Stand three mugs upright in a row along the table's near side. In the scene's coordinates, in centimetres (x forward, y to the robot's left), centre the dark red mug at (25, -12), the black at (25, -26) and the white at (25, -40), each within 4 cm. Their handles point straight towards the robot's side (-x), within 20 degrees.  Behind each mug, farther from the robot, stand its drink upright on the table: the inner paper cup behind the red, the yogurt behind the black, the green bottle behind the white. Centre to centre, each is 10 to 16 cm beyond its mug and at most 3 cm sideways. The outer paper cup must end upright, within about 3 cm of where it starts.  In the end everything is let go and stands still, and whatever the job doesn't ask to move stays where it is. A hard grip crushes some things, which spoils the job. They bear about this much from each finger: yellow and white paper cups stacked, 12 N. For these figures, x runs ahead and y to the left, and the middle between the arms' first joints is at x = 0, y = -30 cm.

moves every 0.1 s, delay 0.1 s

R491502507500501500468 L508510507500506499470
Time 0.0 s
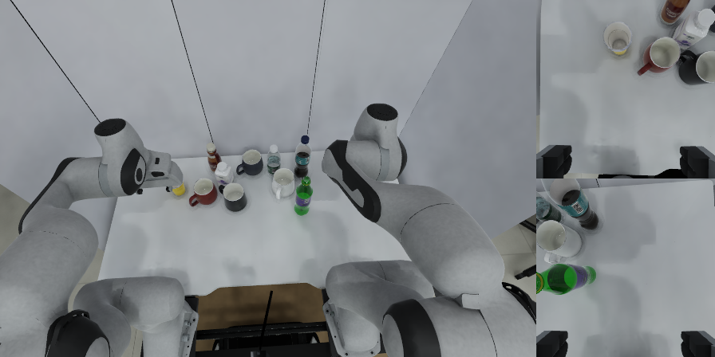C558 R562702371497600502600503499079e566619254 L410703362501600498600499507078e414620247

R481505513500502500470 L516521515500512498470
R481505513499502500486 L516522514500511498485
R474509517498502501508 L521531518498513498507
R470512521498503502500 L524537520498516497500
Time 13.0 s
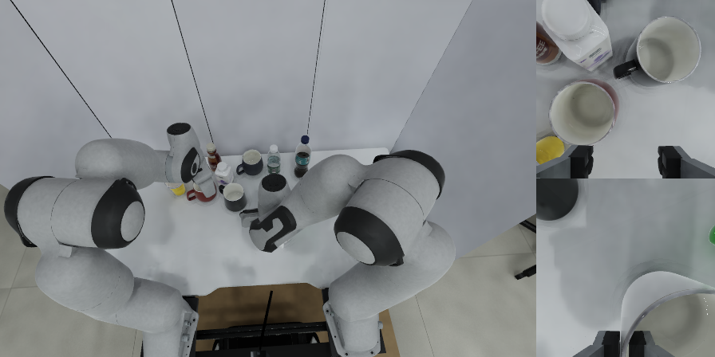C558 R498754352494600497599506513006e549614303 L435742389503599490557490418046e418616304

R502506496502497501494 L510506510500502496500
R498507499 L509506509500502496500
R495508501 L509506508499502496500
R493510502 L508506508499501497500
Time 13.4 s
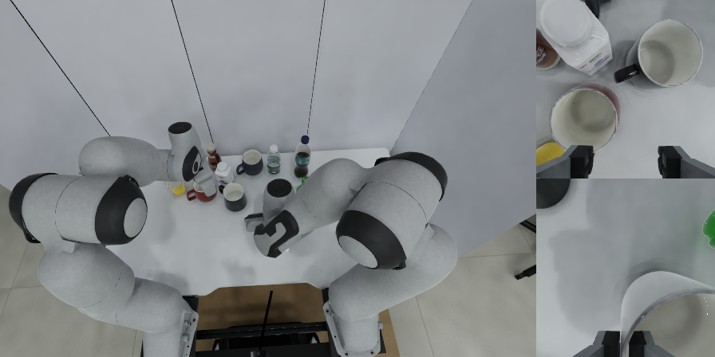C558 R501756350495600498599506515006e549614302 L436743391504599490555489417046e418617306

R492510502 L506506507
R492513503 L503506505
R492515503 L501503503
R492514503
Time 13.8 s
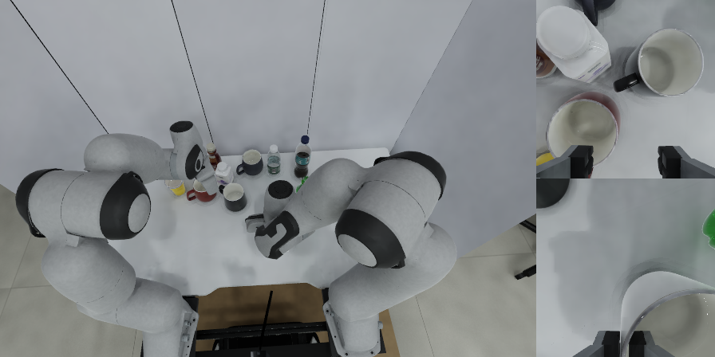C558 R502756350494600499599506516006e549614302 L438744392506599489554487417046e419618308

R492513503 L499498499
R492511504 L498497499
R492509504 L498497498
R492508505 L498497498
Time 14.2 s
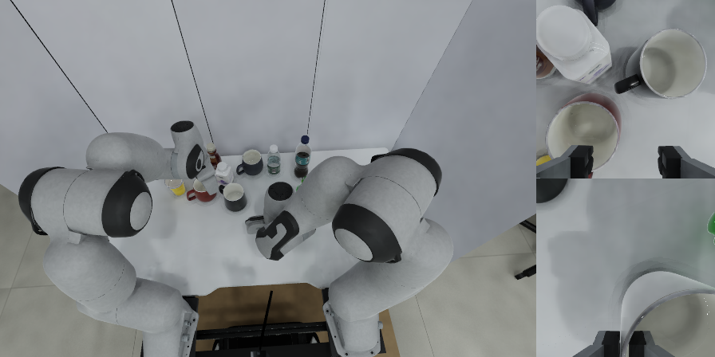C558 R502758349494600499598506517006e548614305 L438745393506599489554487417046e419618309

R492508505 L498497498
R492507504 L499497498
R492506503 L499497498
R493503502 L500497498
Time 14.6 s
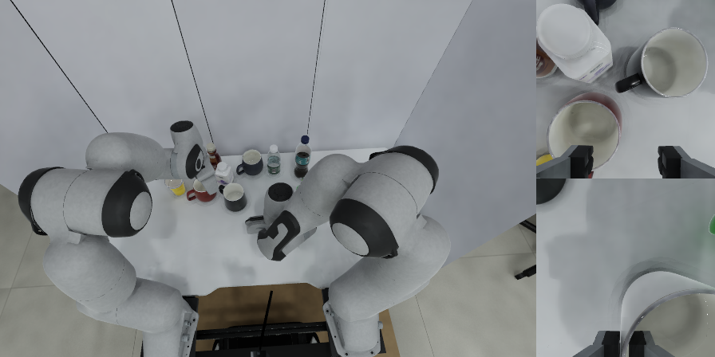C558 R501759350494600499598506516006e548615307 L438745393506599489554487417046e419618309

R494501501 L500497498
R496499500 L500498498
R499498499 L499498497
R501498499 L499499497
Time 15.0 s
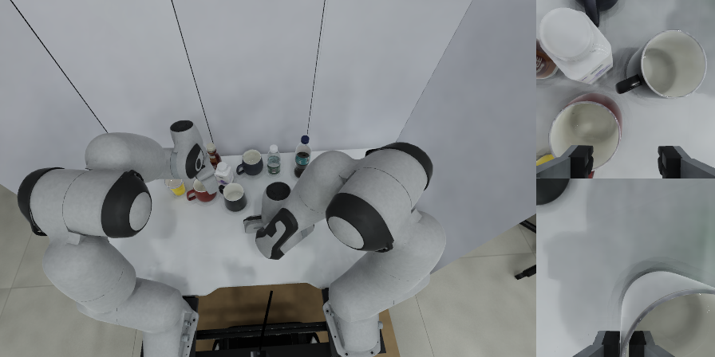C558 R499760351493600499598507516006e547616309 L438744393507599489554488417046e419618309

R502498499 L499500497
R502498499 L499501497
R502498499 L499501498
R502498499
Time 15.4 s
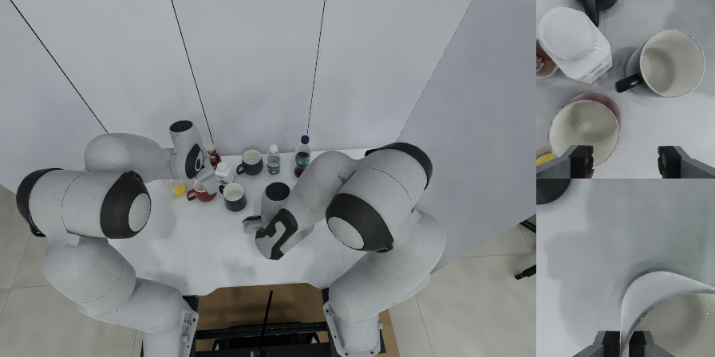C558 R499760350493600499598507517006e547616309 L438744393507599489554487417046e419618309

R502498499
R502498499
R502498499
R502498499500500500528
R502498499500500500528
